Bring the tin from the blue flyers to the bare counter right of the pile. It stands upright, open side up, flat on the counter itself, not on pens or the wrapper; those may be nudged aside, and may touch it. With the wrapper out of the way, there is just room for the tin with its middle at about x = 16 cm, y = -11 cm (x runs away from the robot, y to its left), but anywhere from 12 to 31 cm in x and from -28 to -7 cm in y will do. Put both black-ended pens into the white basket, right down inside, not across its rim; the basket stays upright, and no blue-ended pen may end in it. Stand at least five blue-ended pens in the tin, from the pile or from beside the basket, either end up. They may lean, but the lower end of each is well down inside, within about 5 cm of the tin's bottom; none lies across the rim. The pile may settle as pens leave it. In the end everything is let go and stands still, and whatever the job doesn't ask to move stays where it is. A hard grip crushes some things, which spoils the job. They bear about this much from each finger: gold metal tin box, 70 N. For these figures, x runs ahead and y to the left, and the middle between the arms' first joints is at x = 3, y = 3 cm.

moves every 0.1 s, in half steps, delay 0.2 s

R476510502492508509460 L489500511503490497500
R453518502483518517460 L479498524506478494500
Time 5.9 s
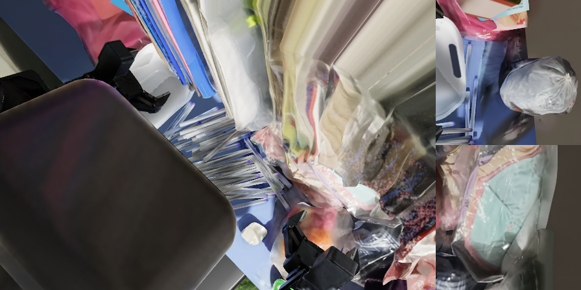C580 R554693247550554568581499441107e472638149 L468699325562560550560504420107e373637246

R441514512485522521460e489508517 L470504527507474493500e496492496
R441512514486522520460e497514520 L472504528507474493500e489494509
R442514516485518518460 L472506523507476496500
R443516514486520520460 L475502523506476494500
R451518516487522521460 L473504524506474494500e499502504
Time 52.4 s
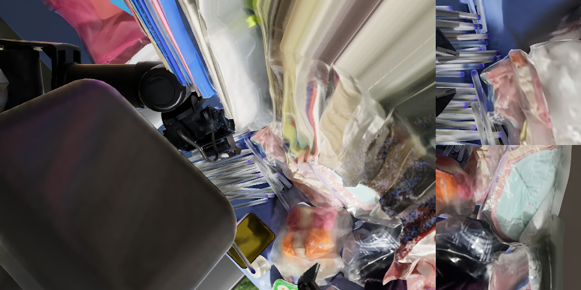C580 R560693224541557571587499450106e528601126 L507717292533594508533497406039e415660303

L501506513500494506500
L500506514503496506500
L500504508
hold
hold
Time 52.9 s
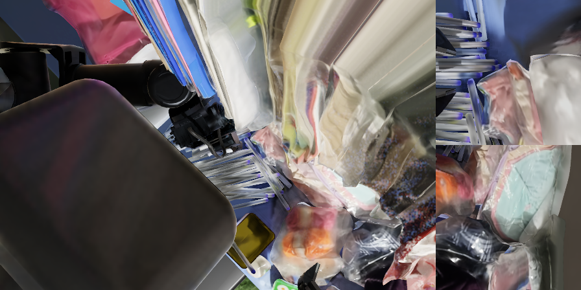C580 R560693224541557571587499450106e528601126 L508719295529595511538499407039e418661302

hold
L500518503
L500536506
L497536503
L497526503
L500512500501498501461
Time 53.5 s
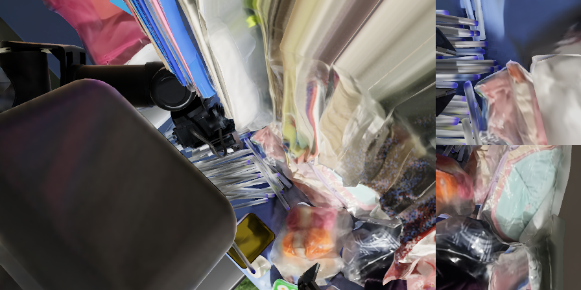C580 R560693224541557571587499450106e528601126 L508723296529595511538499407039e418661302

L499504501501498501461
L500500497500500500473
L499502499500500500477
L499502499500500500477
L499502499500500500477
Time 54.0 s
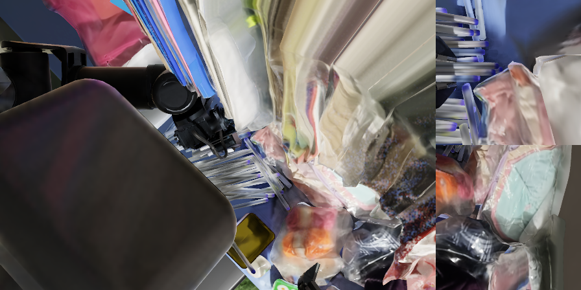C580 R560693224541557571587499450106e528601126 L508725296528595512538500408024e418661302

L480482492
L465462485
L462466485
L467480487
L472490489
L479490490
L483492494
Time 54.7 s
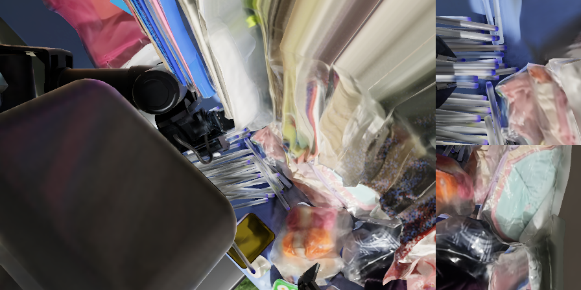C580 R560693224541557571587499450106e528601126 L501720293528595512538500408024e411660301

L487492496
L487494496
L490494496
L489494497
L489492497
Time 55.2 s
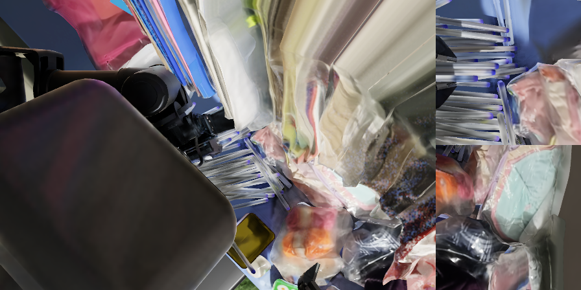C580 R560693224541557571587499450106e528601126 L497718291528595512538500408024e407660300

L493496499
hold
hold
hold
hold
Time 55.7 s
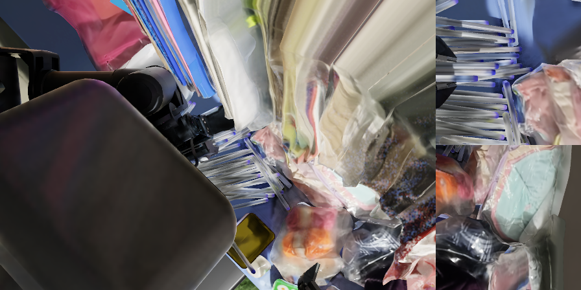C580 R560693224541557571587499450106e528601126 L495717290528595512538500408024e405659300

L517484480497510489490
L534470457496518479490
L528472460497516483490
L528470460497518483490
L534466455496520479490
L527472462497516483490
L527470459496518482490
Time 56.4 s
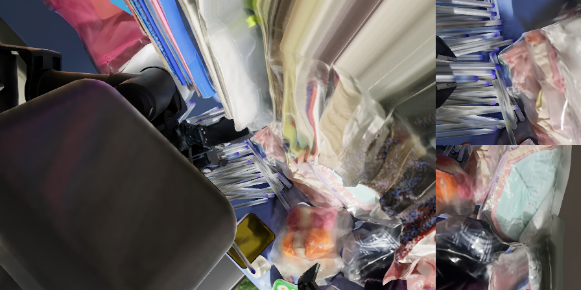C580 R560693224541557571587499450106e528601126 L502711281543590504525492403024e405659302

L534462449494524475490
L535456442494526472490
L532456439493526473490
L529456439493526473490
L527456442496526473490
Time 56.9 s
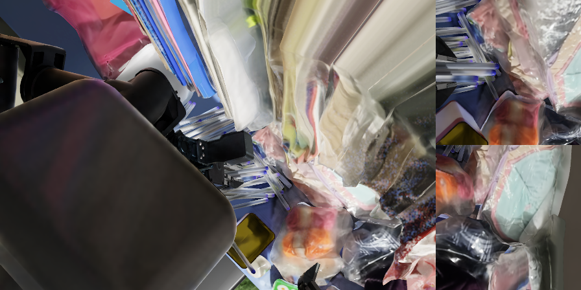C580 R560693224541557571587499450106e528601126 L510702269561579489503484401024e404657306

L524458442496526473490
L524458442494526472490
L521462445494526472490
L518462445494526475490e506498508
L517464446494526475490e509500506
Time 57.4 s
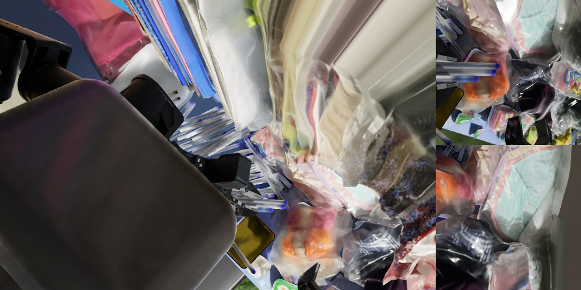C580 R560693224541557571587499450106e528601126 L517691254574560470476481405024e406655310

L518464448493526473490
L515468450494526475490
L514470455496526473490
L510478456496526473490
L507488459494524475490
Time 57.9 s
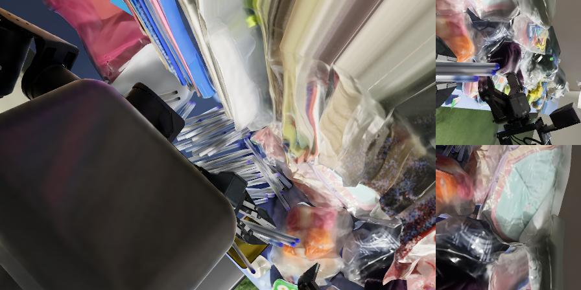C580 R560693224541557571587499450106e528601126 L522680241577538449450485414024e408654313

L497520472494524475490
L487550482494524475490
L477578497499518484490
L479576504499512490490
L482566507499508493490
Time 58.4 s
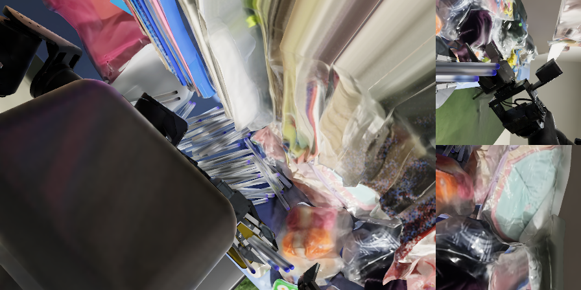C580 R560693224541557571587499450106e528601126 L521682233570516431430496428024e410655313

L484554504500508494490e501512476
L490532501e499508482
L500524503
L501524501
L500528500499500499490
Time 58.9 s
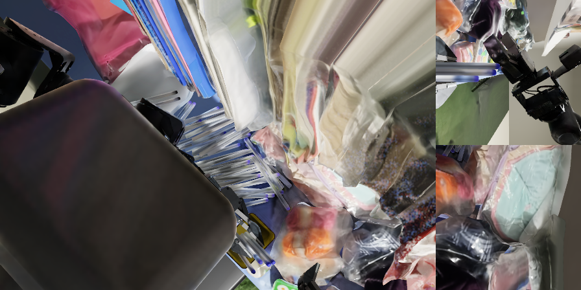C580 R560693224541557571587499450106e528601126 L517694234566512426425500433024e410657309

L499524499
L499520499
L499516499
L499514499
L499514499
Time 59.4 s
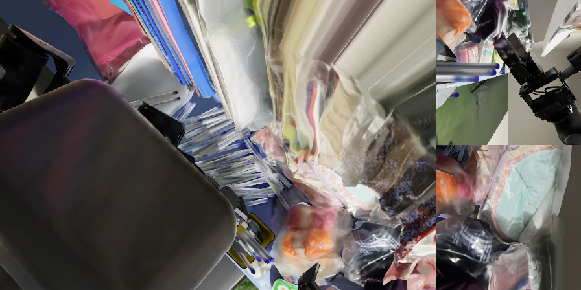C580 R560693224541557571587499450106e528601126 L517699235566511426425500433024e412658307

L499514499
L499512499
L499506499
hold
hold
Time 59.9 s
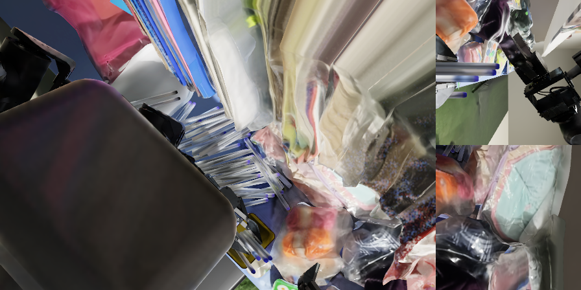C580 R560693224541557571587499450106e528601126 L517702235566511426425500433024e412659306

hold
hold
L500502497500502500514
L500500497500502500511
L500500500500500500509
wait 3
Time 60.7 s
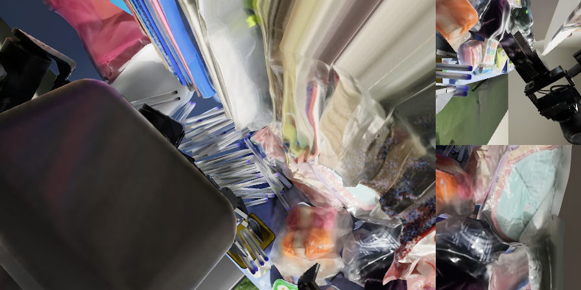C580 R560693224541557571587499450106e528601126 L517702234566511425425500434033e412658307

hold
L489488526503490511500
L478478548507480524500
L472478551509476528500
L478482543507476527500
L483494534507476527485
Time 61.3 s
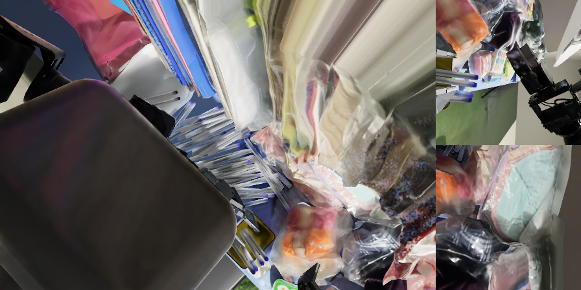C580 R560693224541557571587499450106e528601126 L514701242572524435434493425033e405654311

L487500533507476527485
L489502531507476527489
L490504533507476527500
L490504530507478527500
L492504531507478527500
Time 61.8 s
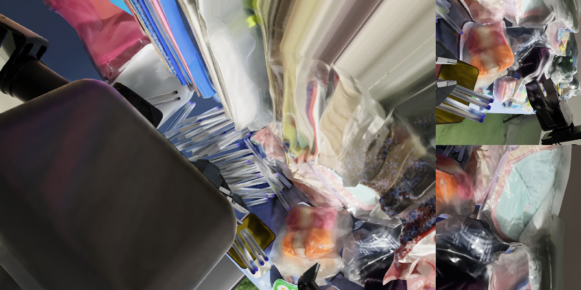C580 R560693224541557571587499450106e528601126 L511702251575545452454485413019e398650314

L494506531507476527500e500514475
L496506530509476525500e506522466
L496508530507474527500
L497512531507474527500
L500516534506476525500
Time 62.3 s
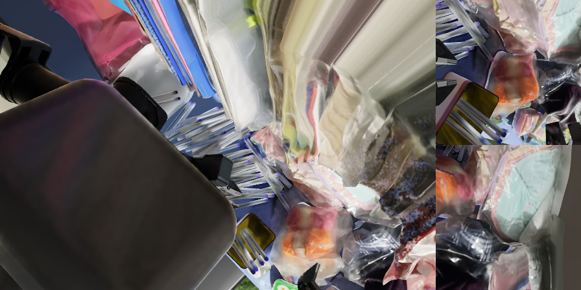C580 R560693224541557571587499450106e528601126 L508705259568568473478484404019e398653310

L500518534507476527500
L500526540509474528500
L503528534507474527500
L502530533506476525500
L502526527504480521500
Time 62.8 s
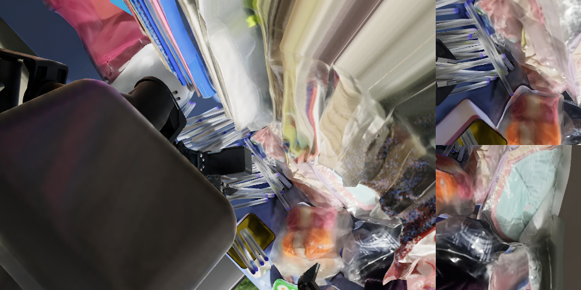C580 R560693224541557571587499450106e528601126 L507711269551586495506491401019e406660298

L500522523503482517500
L500514511500490511500e518502510
L500512508500492508500e517498525
L500514520504492510500
L500512511503494508500
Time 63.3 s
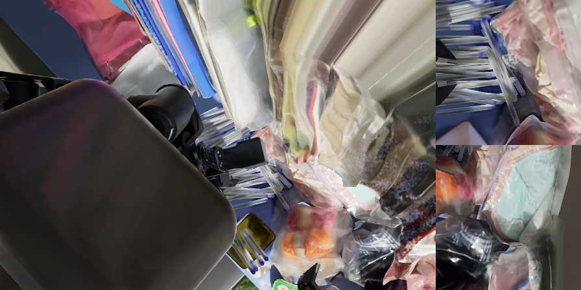C580 R560693224541557571587499450106e528601126 L507715273539592502519494402019e413663290

L503510508501494507500e516498515
L500510508501494507500e514496523
L500512514503494508500
L500510511503494508500
L501506504501496504500
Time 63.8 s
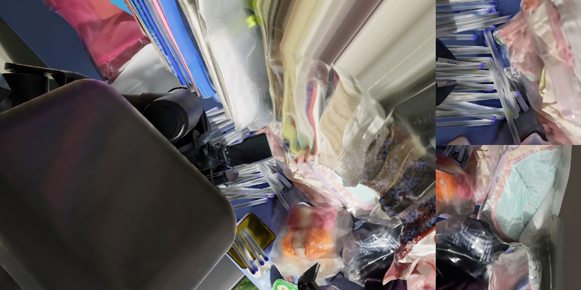C580 R560693224541557571587499450106e528601126 L507718276532594507525498403019e417663293

Le503498511
Le500496514
L499502504
hold
hold
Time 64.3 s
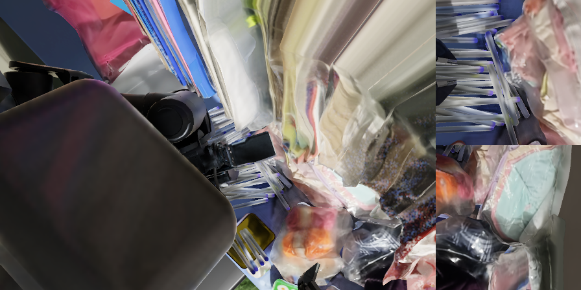C580 R560693224541557571587499450106e528601126 L507719277530595508527500404019e418663294

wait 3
L500518500499498501500
L500538503
L497536503
L497524503
L500510500500498500481
L499504501500498500481
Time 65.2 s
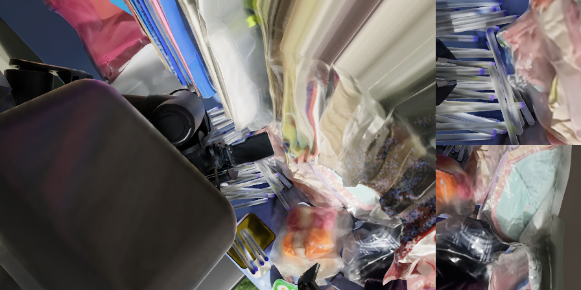C580 R560693224541557571587499450106e528601126 L507725278529595508528499404019e418663295

L499502499500500500490
L499502499500500500493
L499500501500500500493
L497500500500500500493
L497488500
L496476499
L499458499
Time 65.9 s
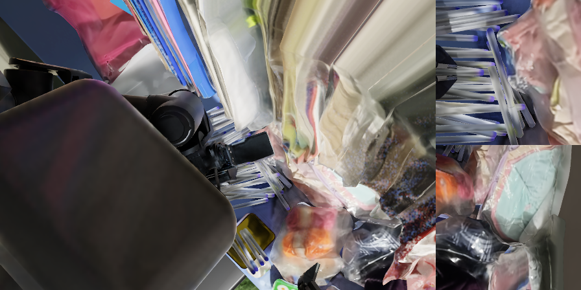C580 R560693224541557571587499450106e528601126 L506725278529595508529500404007e418663295

L500448497e501498507
L501466499e501498510
L503488503
hold
hold
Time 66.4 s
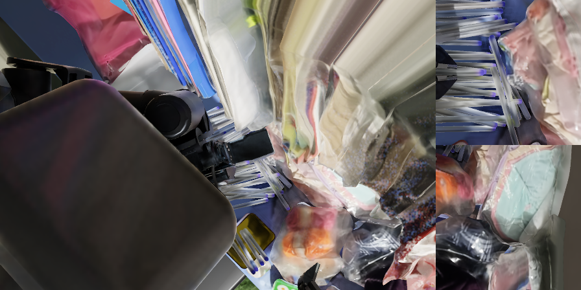C580 R560693224541557571587499450106e528601126 L505717277529595508529499404007e418663296

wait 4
L518482482497510489493
L535464462494522475493
L538454456493526470493
L534454455493526470493
L532456456493526470493
L530456456493526470493
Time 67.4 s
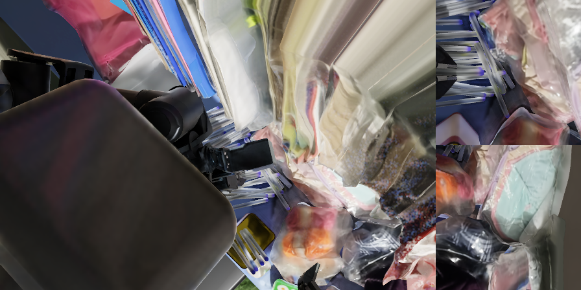C580 R560693224541557571587499450106e528601126 L513709269548588497512490401007e416661300

L527456459494526472493
L524456456494526472493
L522456457493526470493
L520458457491526472493
L517460460493526473493
